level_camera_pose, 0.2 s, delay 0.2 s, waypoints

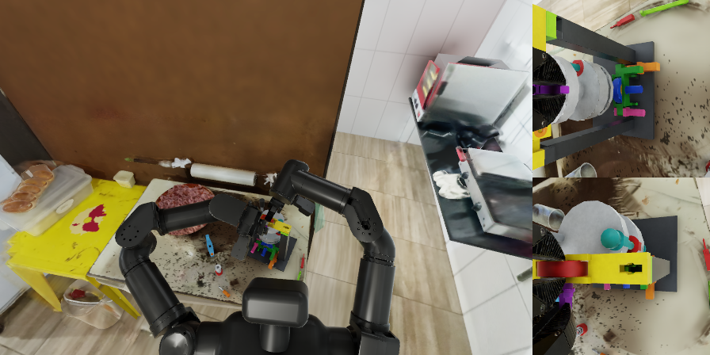R 27 890 604, -25 96 9, -41 -2 -91, 18. L -4 913 554, 19 90 39, -91 1 42, 9. Camera 1207, 1 73 68, 100 -2 0
R507723401475596509459498409018 L499728389519590539409501542009

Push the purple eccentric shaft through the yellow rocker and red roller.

R507723401475596509459498409000 L500728390519590540409501541000
